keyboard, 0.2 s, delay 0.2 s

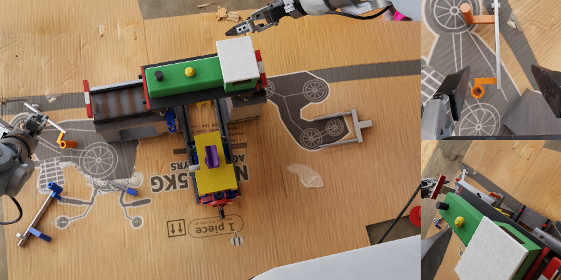R 57 894 490, -74 67 0, 51 57 64, 100. L -397 1097 335, -3 86 52, 44 -45 77, 63. Camera 1206, 0 96 27, 100 0 0

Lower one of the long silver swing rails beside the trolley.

L> d1 f14 w9 l1 x36
